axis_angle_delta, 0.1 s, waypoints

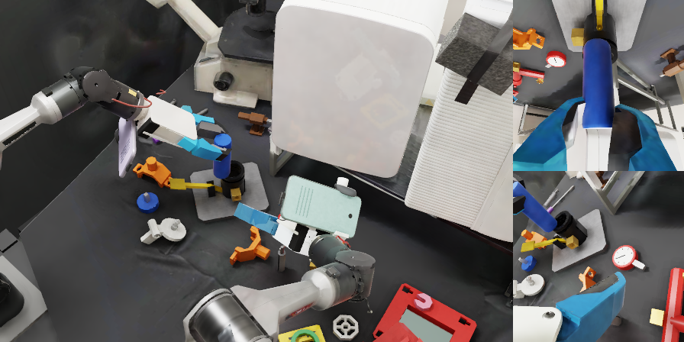R 389 -142 135, 47 69 -56, 51 -73 -47, 135. L 471 28 172, 50 -50 -71, 71 71 1, 27. Camera -191 -482 1119, 53 34 -78, 54 -84 0

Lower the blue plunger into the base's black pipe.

right position: -0.1 0.0 0.0; rotation: -0.24 0.11 -0.96 0.2
left position: 1.1 -0.8 0.5; rotation: -0.68 -0.71 0.19 3.3; gripper: 0.0
